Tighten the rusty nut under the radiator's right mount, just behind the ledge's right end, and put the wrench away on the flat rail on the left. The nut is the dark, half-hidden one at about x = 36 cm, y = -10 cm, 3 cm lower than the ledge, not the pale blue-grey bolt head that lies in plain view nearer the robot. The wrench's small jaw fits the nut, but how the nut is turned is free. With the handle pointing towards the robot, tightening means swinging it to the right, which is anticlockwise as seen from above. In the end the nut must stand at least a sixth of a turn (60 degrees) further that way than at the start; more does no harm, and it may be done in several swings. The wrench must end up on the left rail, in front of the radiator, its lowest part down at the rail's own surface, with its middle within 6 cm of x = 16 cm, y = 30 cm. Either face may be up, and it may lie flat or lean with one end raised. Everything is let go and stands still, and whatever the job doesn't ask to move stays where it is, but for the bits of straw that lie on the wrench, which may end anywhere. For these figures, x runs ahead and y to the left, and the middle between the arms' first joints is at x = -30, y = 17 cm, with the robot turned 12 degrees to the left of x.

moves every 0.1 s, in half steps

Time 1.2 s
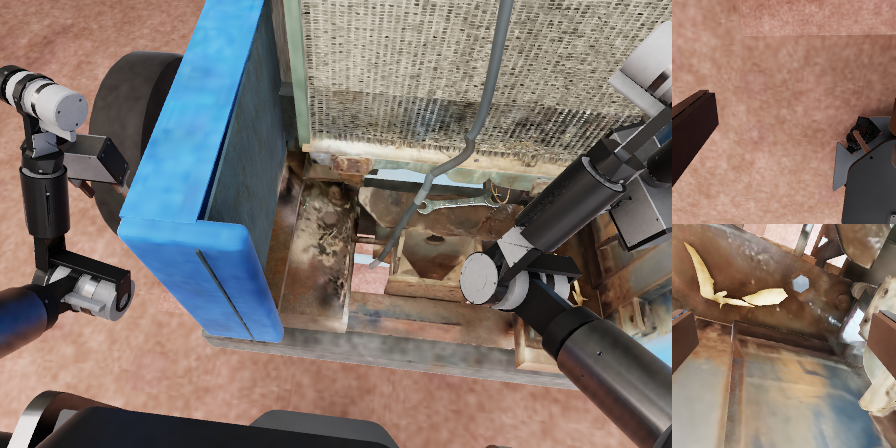C561 R598653340508598518469486594074e557653314 L387691375501600502599500487074e379685327

R465556532498436480500
R459550533499438474500
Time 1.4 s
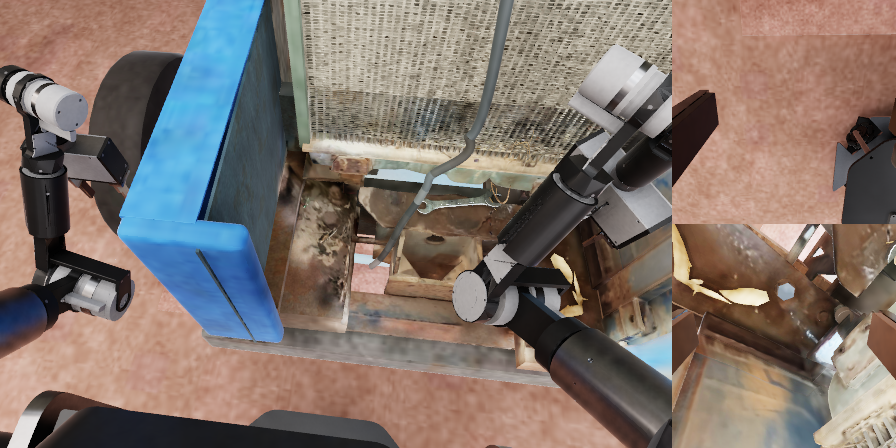C561 R596658342511598519451488587074e556658311 L387691375501600502599500487074e379685327

R455548533499438472500e520578466
R455546533497438472500e539576470
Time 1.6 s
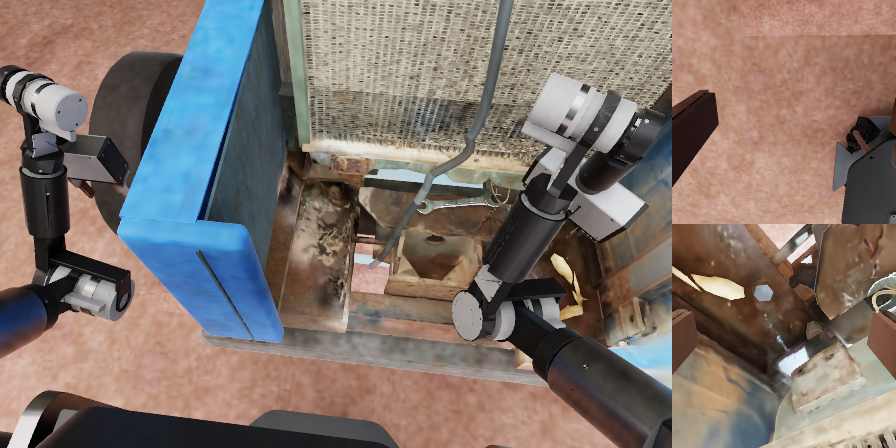C561 R589664347517596523427497568074e557668306 L387691375501600502599500487074e379685327

R459544535501440472500
R452544535503440475500
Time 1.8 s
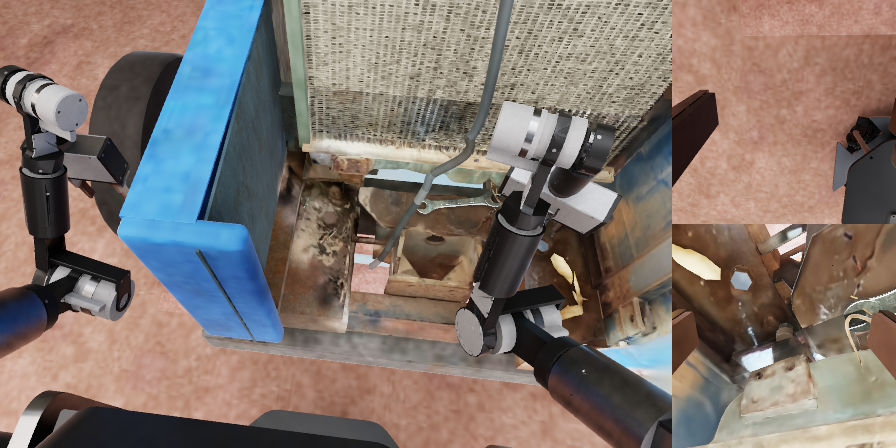C561 R586667350520594527416503555074e559673303 L387691375501600502599500487074e379685327

R443538534510444483500e524556465
R435532535517450490500e524556463
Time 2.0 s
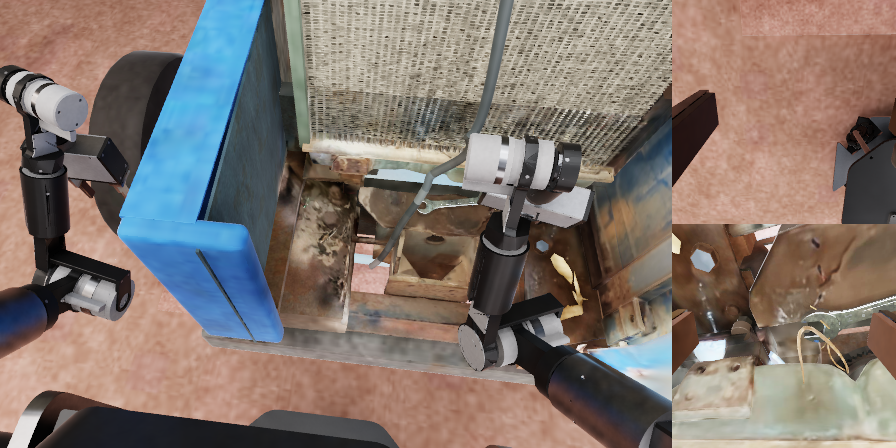C561 R580671354520592535407507535074e561679299 L387691375501600502599500487074e379685327

R433526535524454495500
R427522534526454501500
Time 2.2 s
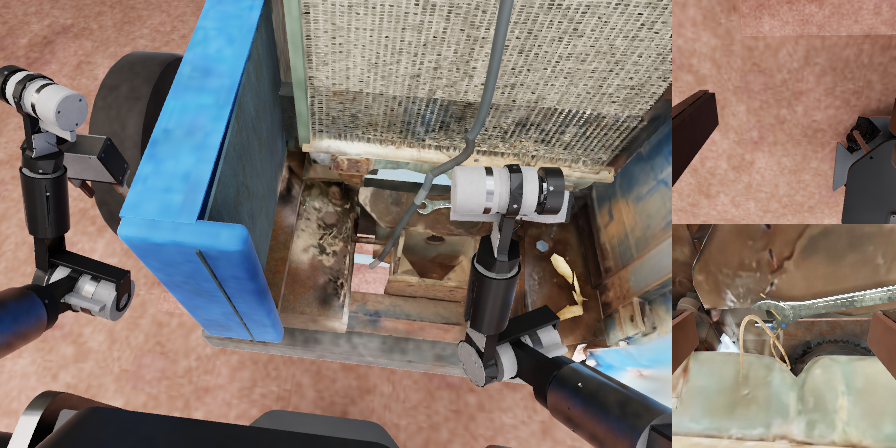C561 R573674359515588546402506519074e562684294 L387691375501600502599500487074e379685327

R437520527522462502500
R450518521518470502500
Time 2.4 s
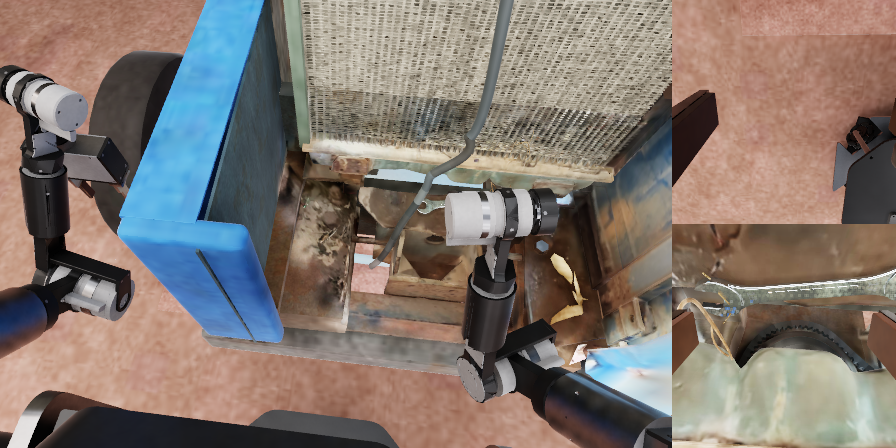C561 R564676363504582557400504502074e562690289 L387691375501600502599500487074e379685327

R475510511510486501500
R496504500e491504491
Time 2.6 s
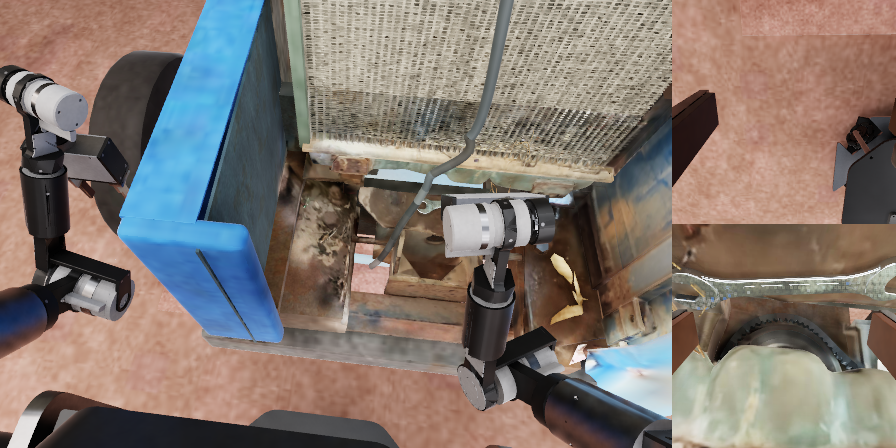C561 R563677363502580559400504498074e562692286 L387691375501600502599500487074e379685327

Re490498497
hold
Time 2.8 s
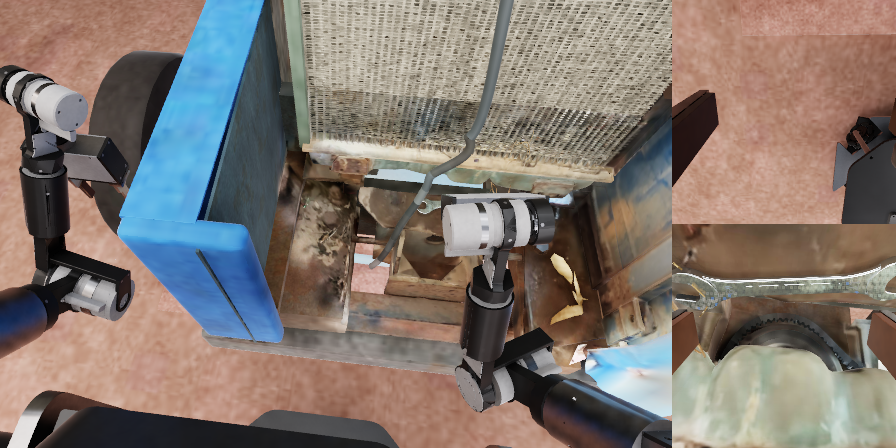C561 R563677363502580559400504499074e561692286 L387691375501600502599500487074e379685327

hold
hold
R499508510504498502490
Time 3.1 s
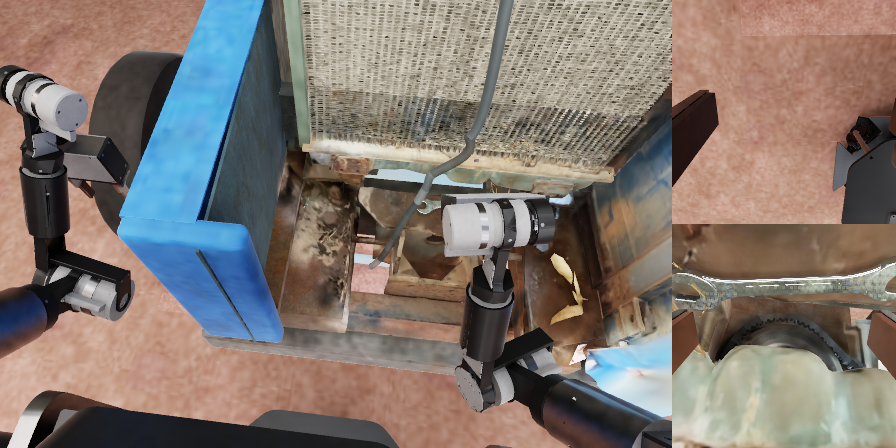C561 R562677364502580560400504498071e562692285 L387691375501600502599500487074e379685327

R500516518508498501490
R503524524510500501481
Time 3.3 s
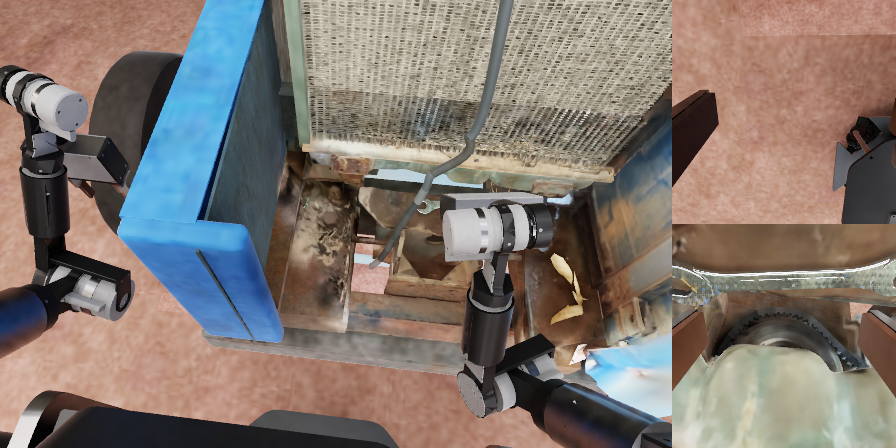C561 R563679367501578563400503498061e563694283 L387691375501600502599500487074e379685327

R501526528512498503484
R503530528514498502480e508530459
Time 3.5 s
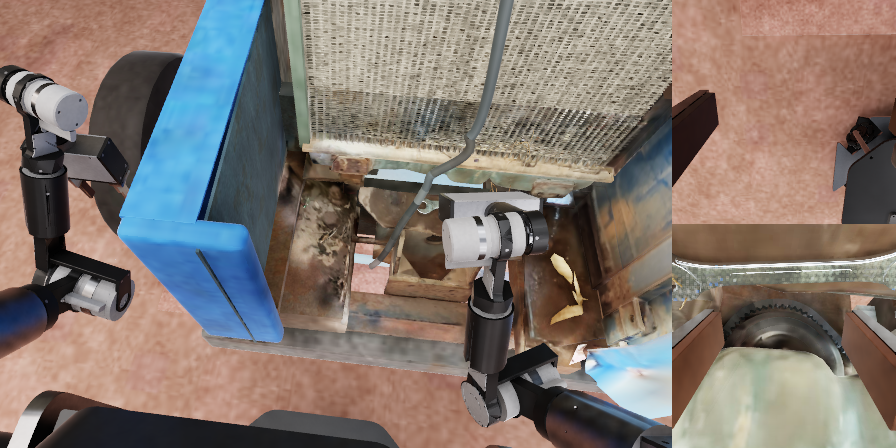C561 R562681370500574567400503497047e565697280 L387691375501600502599500487074e379685327

R503530528514500502484e505530457
R501530526510498503481
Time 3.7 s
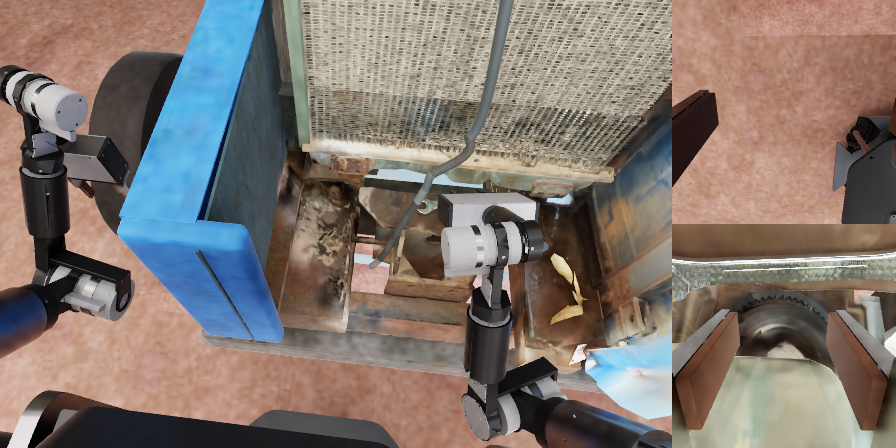C561 R563684373499570571400502497033e566701275 L387691375501600502599500487074e379685327

R503528526510498503486
R502524520506500501490
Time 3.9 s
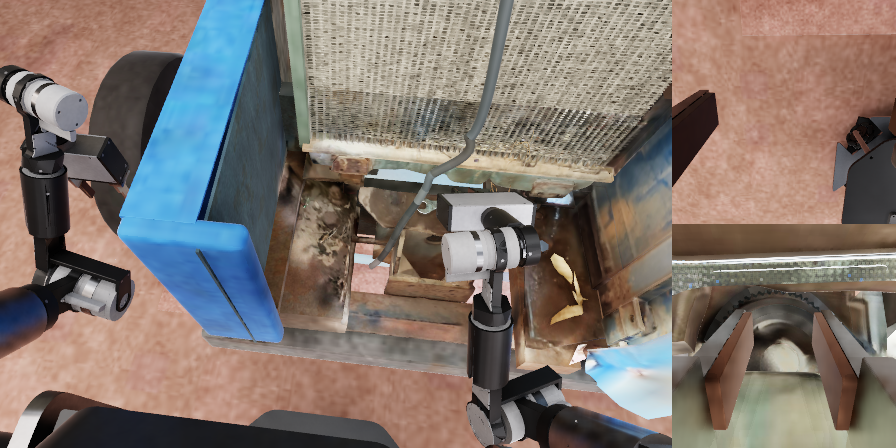C561 R563687376498568574400501496024e568703273 L387691375501600502599500487074e379685327

R502522514502500500494
R501514512502500500495
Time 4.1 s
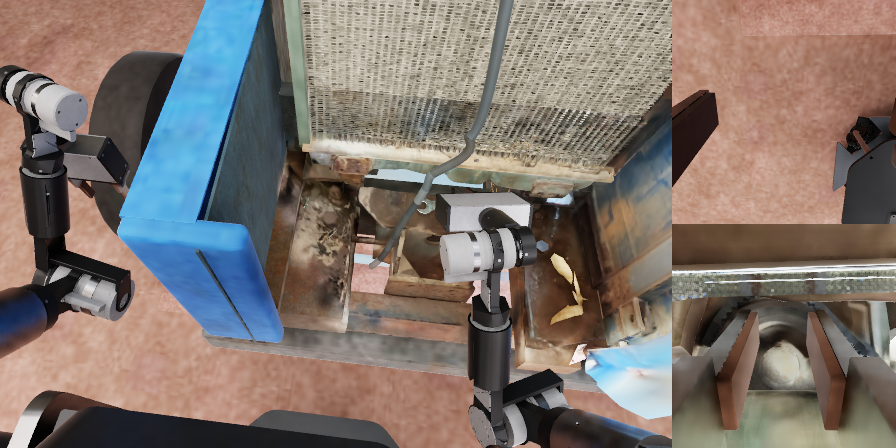C561 R563689377498567574400501496020e568704272 L387691375501600502599500487074e379685327

R501512510
R500506502496502500500e486496500
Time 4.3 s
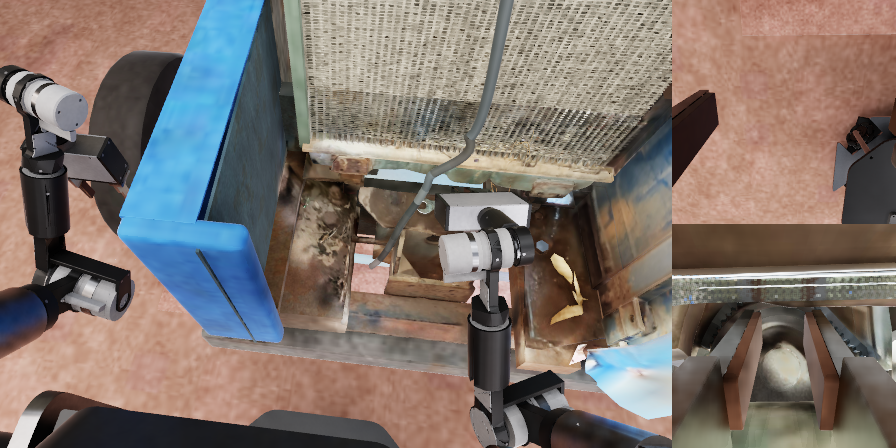C561 R563690378498567574400501496018e568704271 L387691375501600502599500487074e379685327

R499502494494502501500e480492504
R498502484490502501500
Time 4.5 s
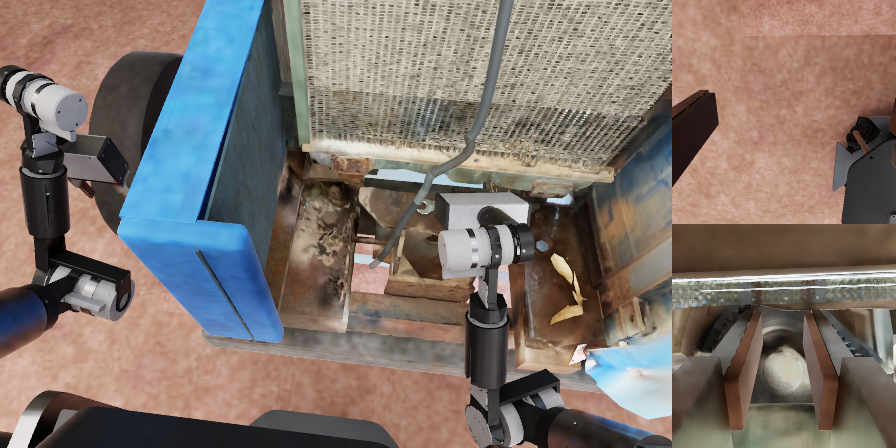C561 R563690377498569572400501497017e566702272 L387691375501600502599500487074e379685327

R500502478484504500500
R501500474480506500500
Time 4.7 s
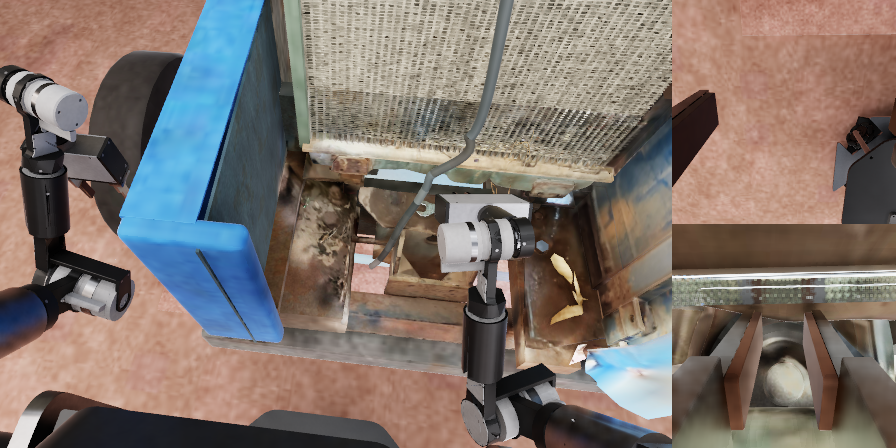C561 R563690374500574568400500499017e564700275 L387691375501600502599500487074e379685327

R499500470478508500500
R499500470478508500500
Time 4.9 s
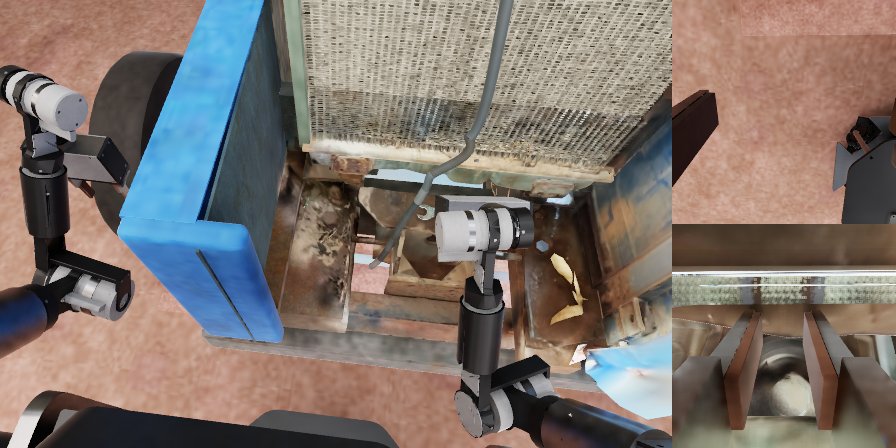C561 R563690371502579561400500502017e561697278 L387691375501600502599500487074e379685327

R499500470478506500500
R499500472480506500500
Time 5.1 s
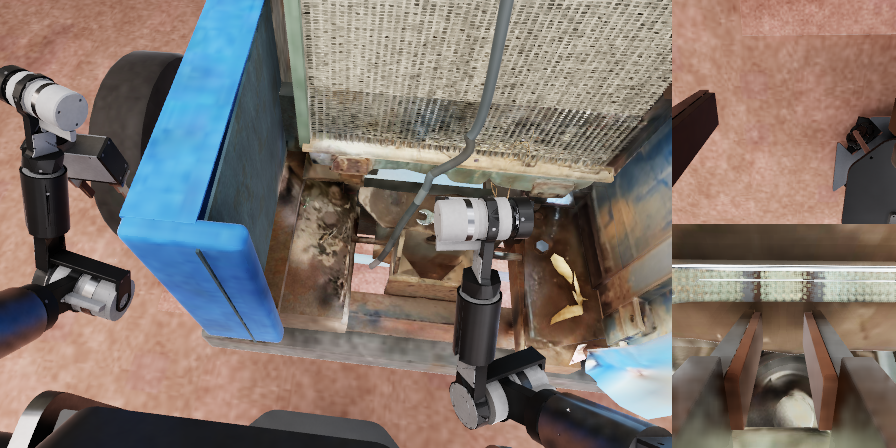C561 R563690368503584554400501505017e559695280 L387691375501600502599500487074e379685327

R499500474482506500500
R501488490490502501509
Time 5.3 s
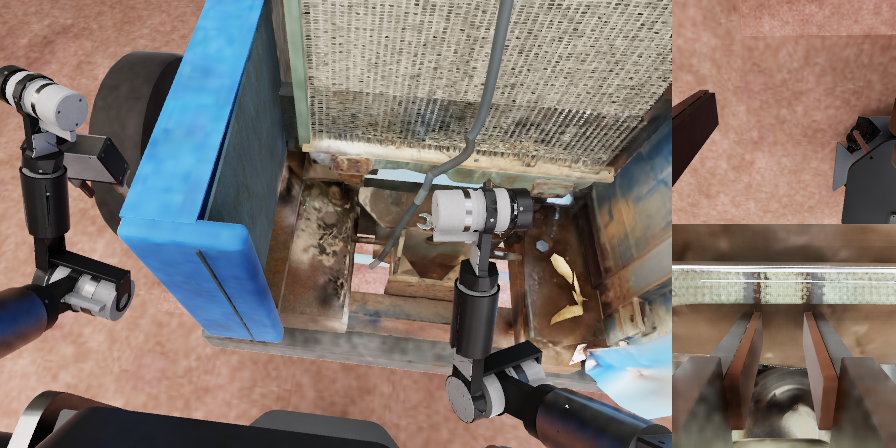C561 R563690365504587549400501506020e557692282 L387691375501600502599500487074e379685327

R500474504498500500509
R498472498496500498512
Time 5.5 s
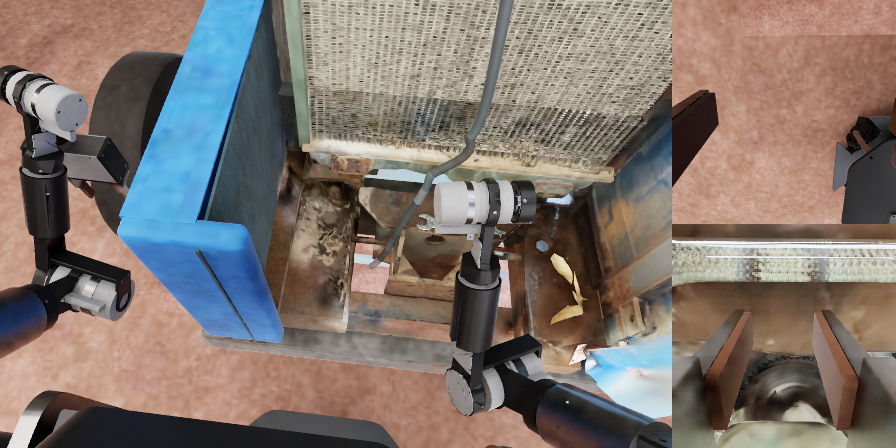C561 R563687365504588548400501506029e557690285 L387691375501600502599500487074e379685327

R497474488492498499510
R496468480488496497518
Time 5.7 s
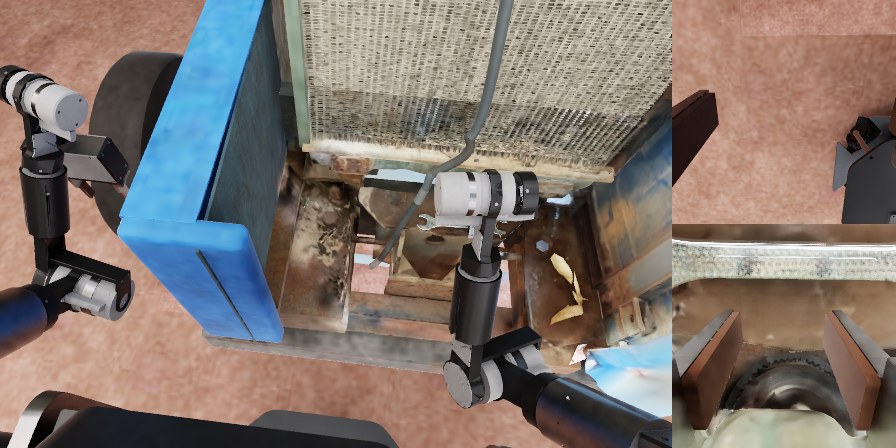C561 R563685363504590544400502505040e556687288 L387691375501600502599500487074e379685327

R497462474486494498515
R495458476486494498519
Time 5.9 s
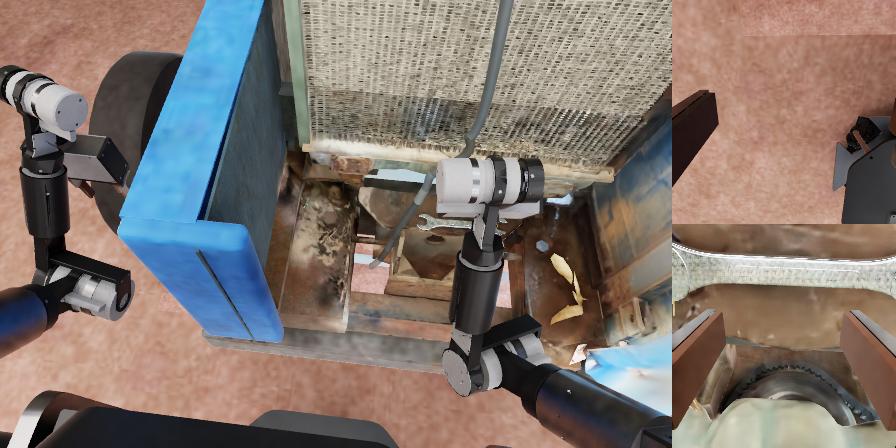C561 R562681360504592539400504503055e555683292 L387691375501600502599500487074e379685327

R495458476485494496514
R496464480488496497514
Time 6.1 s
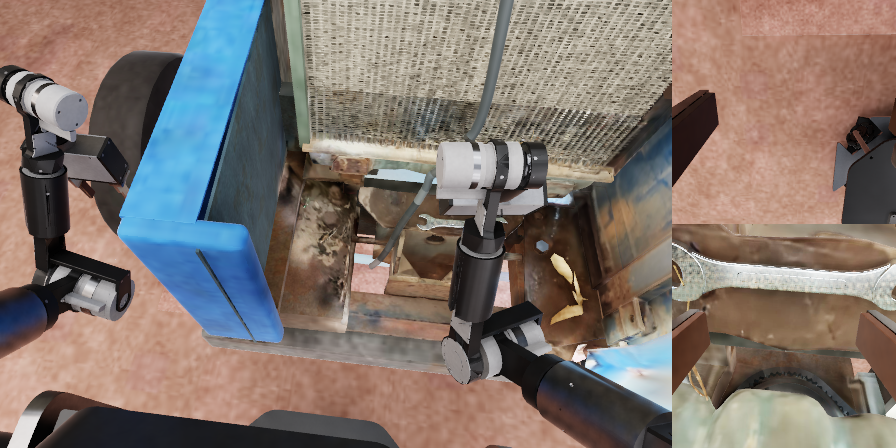C561 R562677358505594533400505501067e554679295 L387691375501600502599500487074e379685327

R496470484492498499510
R499484492
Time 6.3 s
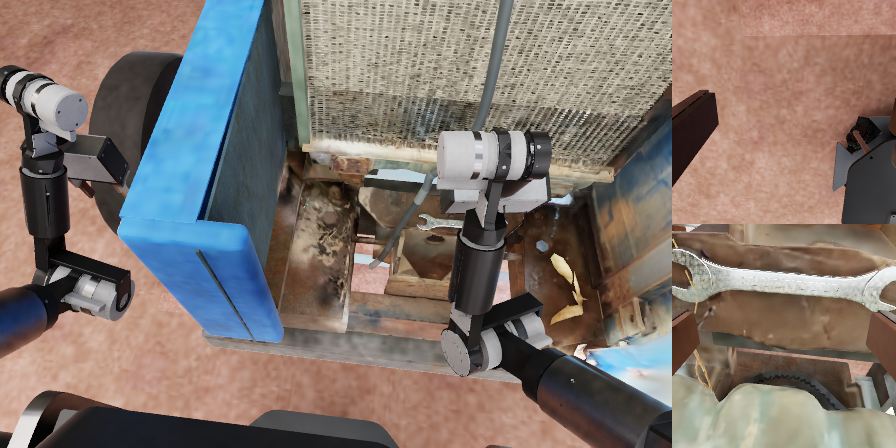C561 R562674356505595531400505500073e554677297 L387691375501600502599500487074e379685327

R500496498
hold
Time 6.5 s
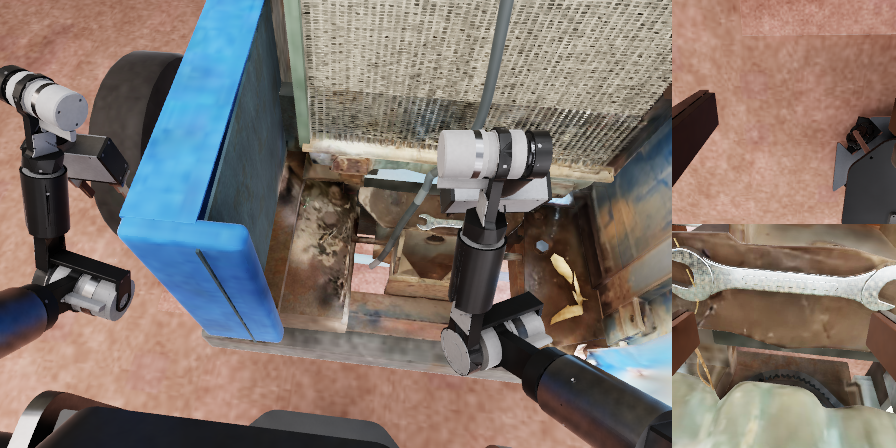C561 R562674356505595531400505500073e554676297 L387691375501600502599500487074e379685327

hold
R500508502498482498500
R500516504496466498500
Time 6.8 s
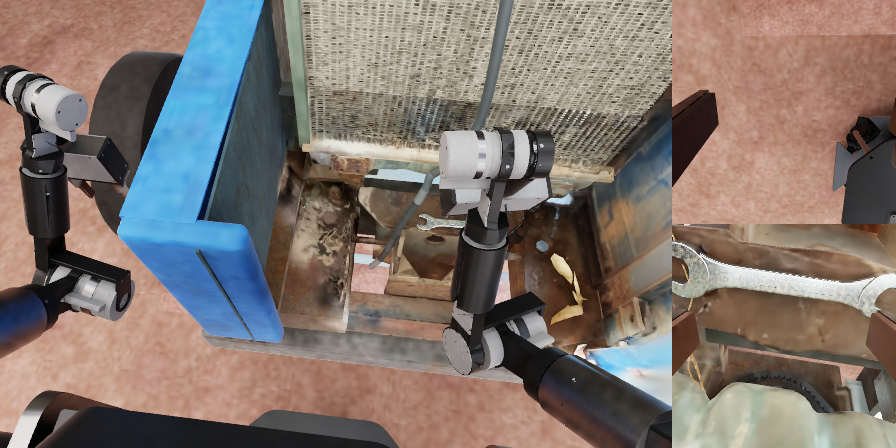C561 R561674356504595531400506494073e554677297 L387691375501600502599500487074e379685327

R503522506494456499500
R503526508494450499500e506506497
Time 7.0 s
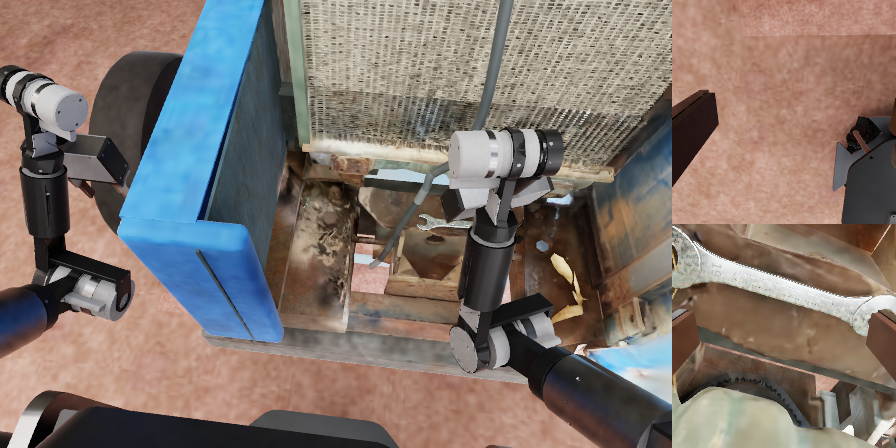C561 R562677357498596528404506472073e557678298 L387691375501600502599500487074e379685327

R503530508494448499500e498504496
R498532504492448499500
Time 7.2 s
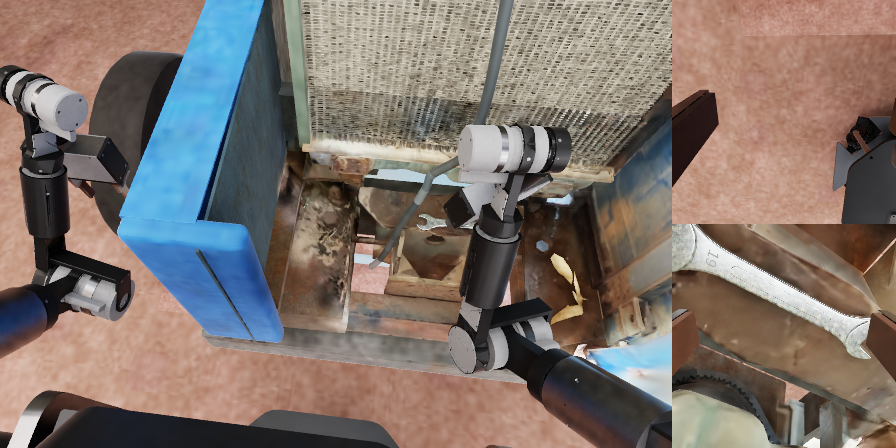C561 R562681358493597525412506453073e557678298 L387691375501600502599500487074e379685327

R502536504490458497500
R504540504486466498500e488492501
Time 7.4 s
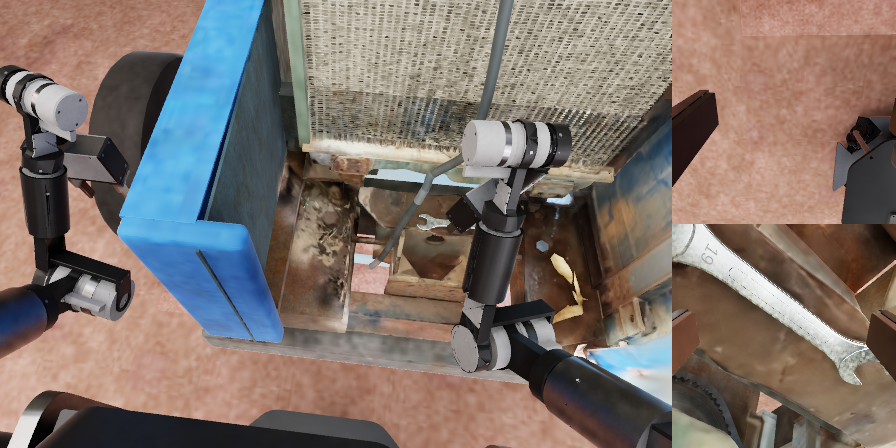C561 R562685358491598519420505440073e558678298 L387691375501600502599500487074e379685327

R502536504486478500500e480490498
R500530502488488499500
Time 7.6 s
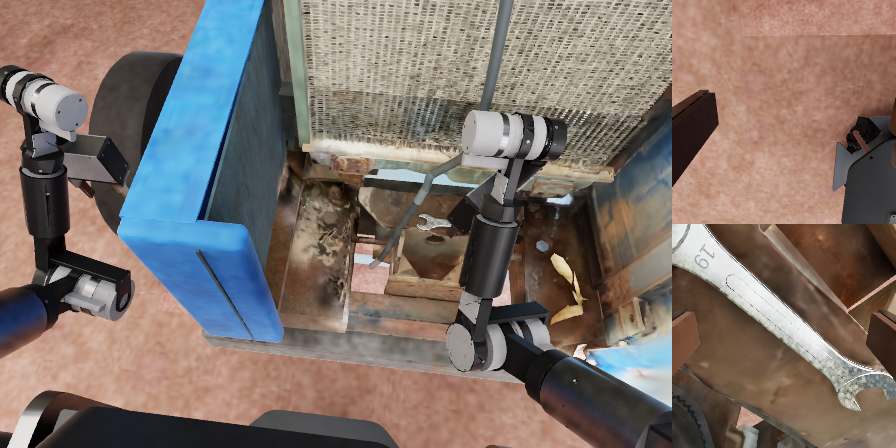C561 R562688359490599514425502434073e556678298 L387691375501600502599500487074e379685327

R500522500494494499500
R500514500e475496489
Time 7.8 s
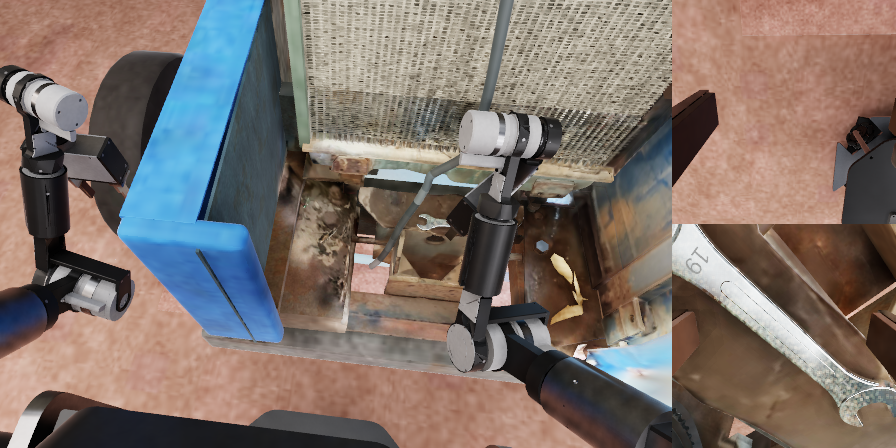C561 R563690359490599512426501433073e556678298 L387691375501600502599500487074e379685327

R500508500500500500486e469490489
R496504498498500502486
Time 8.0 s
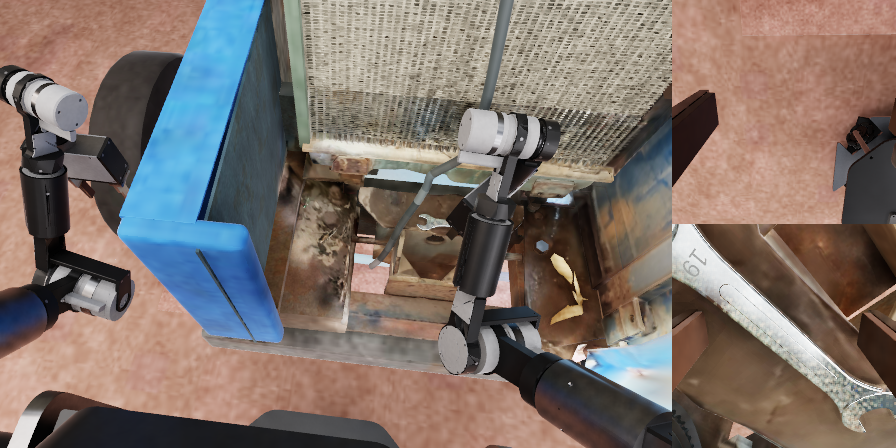C561 R563691359490599512426501433065e553677296 L387691375501600502599500487074e379685327

R500502500500500502480
R500500500500500500485
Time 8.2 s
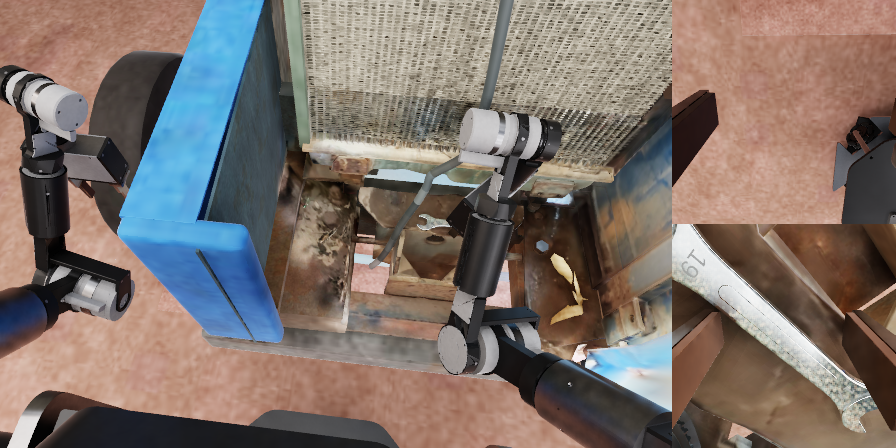C561 R563691359490599512426500433050e552677296 L387691375501600502599500487074e379685327

R500500500500500500480
R500500500500500500484
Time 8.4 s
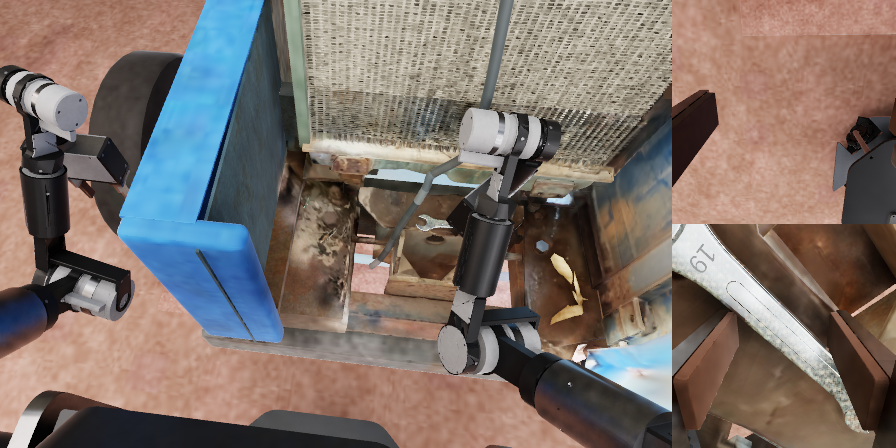C561 R563691359490599512426500433036e552677296 L387691375501600502599500487074e379685327

R500500500500500500479
R500500500500500500484
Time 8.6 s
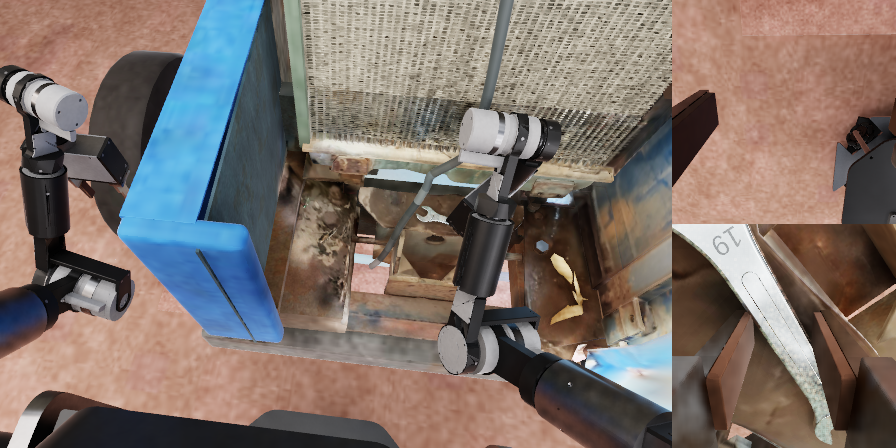C561 R563691359490599512426500433025e552677296 L387691375501600502599500487074e379685327

R500500500500500500475
R500500500500500500480
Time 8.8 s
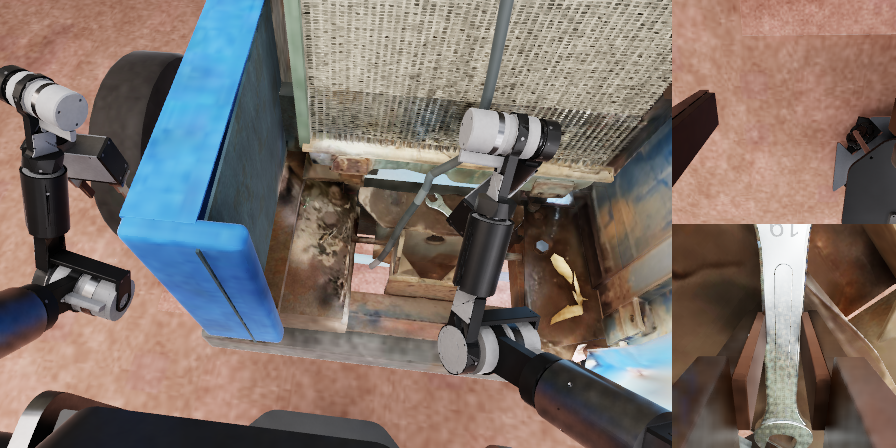C561 R563691359490599512426500433014e552677296 L387691375501600502599500487074e379685327

R500500500500500500486
R500500500500500500486
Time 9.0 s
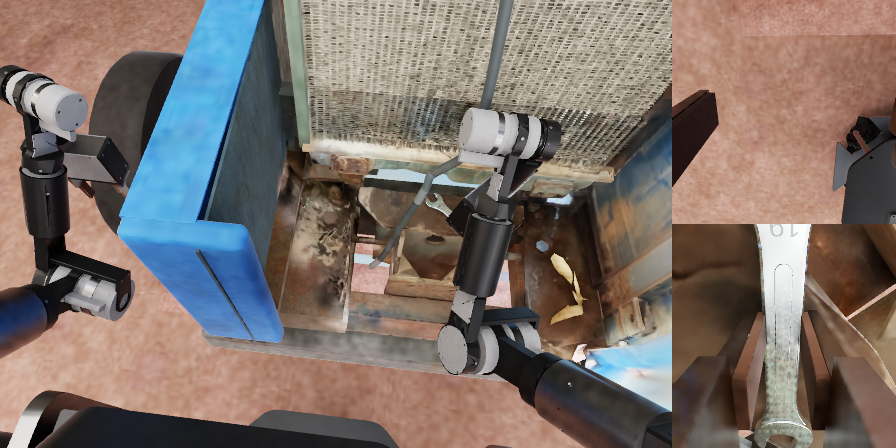C561 R563691359490599512426500433014e552677296 L387691375501600502599500487074e379685327

R500500500500500500486
hold
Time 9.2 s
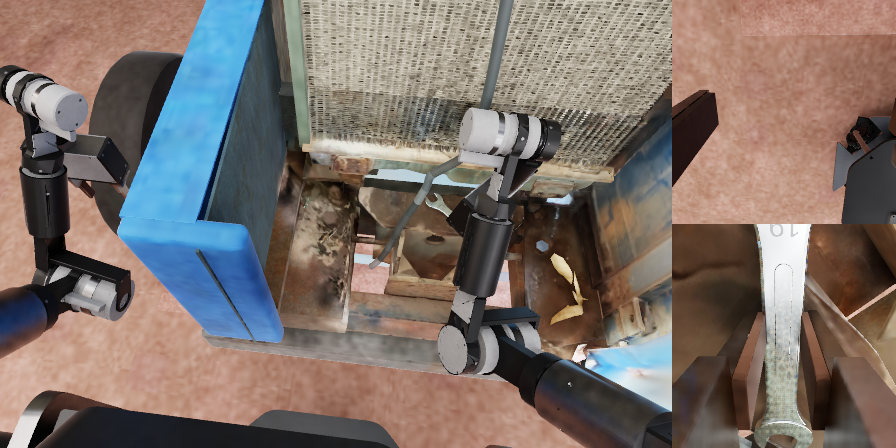C561 R563691359490599512426500433014e552677296 L387691375501600502599500487074e379685327

hold
hold
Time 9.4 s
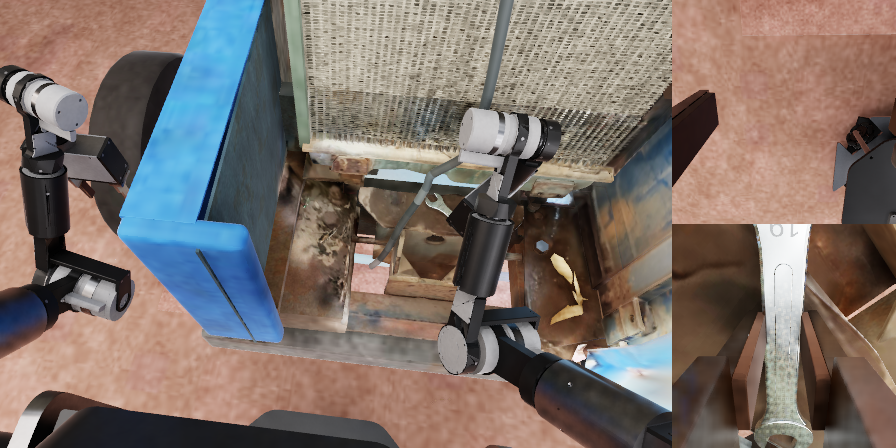C561 R563691359490599512426500433014e552677296 L387691375501600502599500487074e379685327

hold
hold
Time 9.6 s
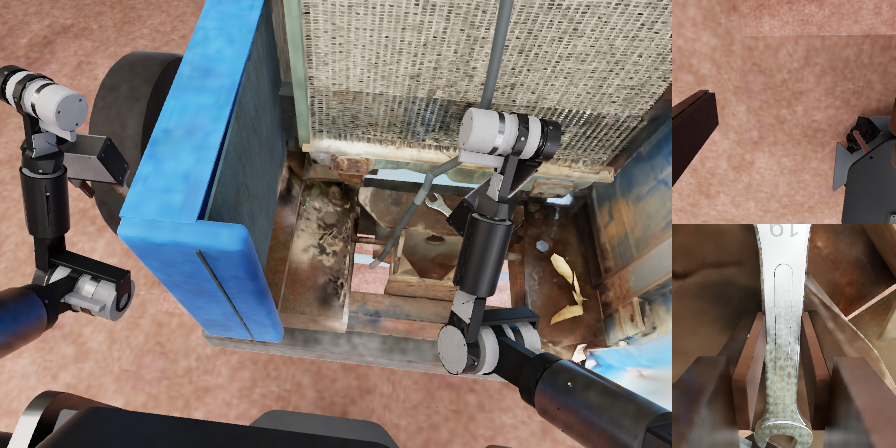C561 R563691359490599512426500433014e552677296 L387691375501600502599500487074e379685327

hold
hold
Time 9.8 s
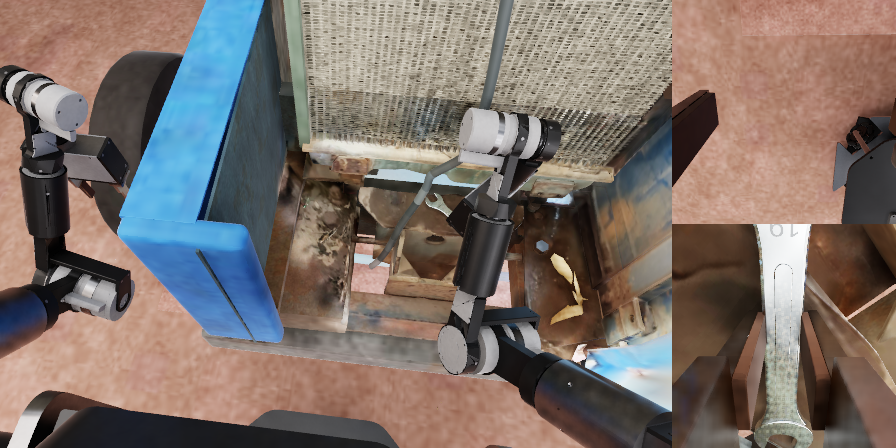C561 R563691359490599512426500433014e552677296 L387691375501600502599500487074e379685327

hold
R500500498500516500490
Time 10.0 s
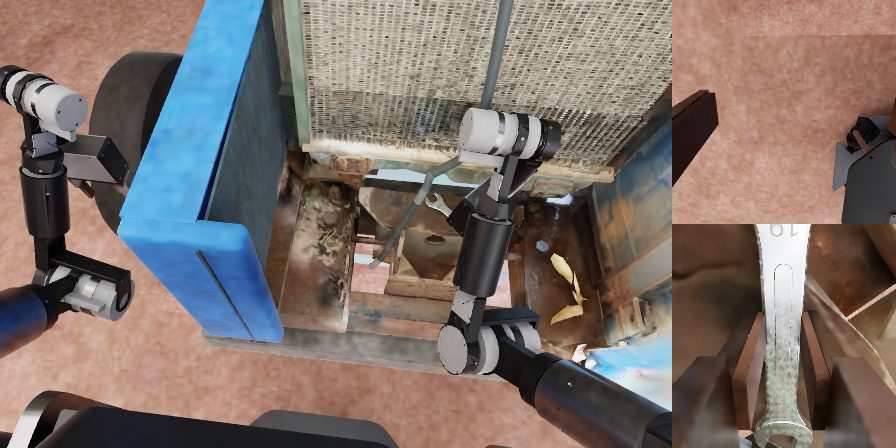C561 R563691359490599512424500435014e552677296 L387691375501600502599500487074e379685327

R498498496500530500490
R495498494500540500490
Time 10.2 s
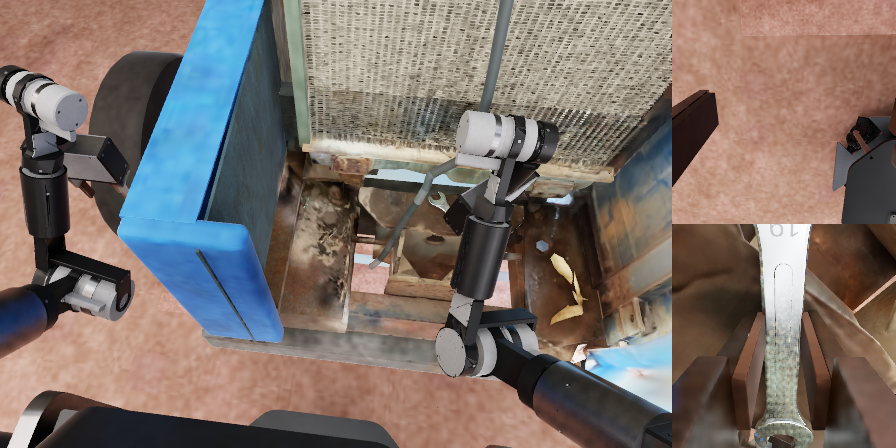C561 R562691358492599513416500446014e551677295 L387691375501600502599500487074e379685327

R497498492500548500490
R497500492500548500490
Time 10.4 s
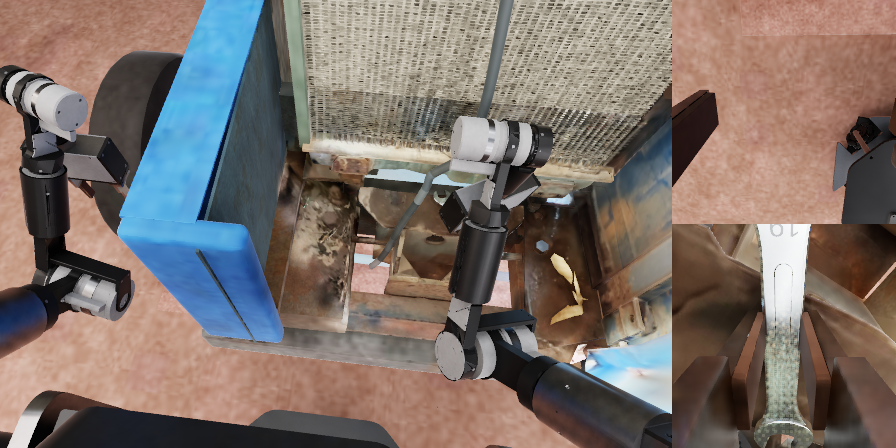C561 R562691357494599515407500462014e551678294 L387691375501600502599500487074e379685327

R497502494500544500490
R497502494500536500490
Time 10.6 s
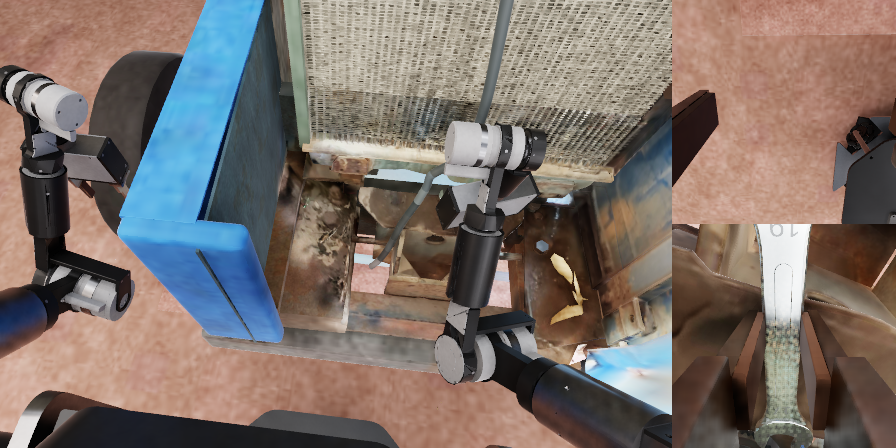C561 R562691357497599515403500478014e551679293 L387691375501600502599500487074e379685327

R497502494500530500490
R498500498500516500514
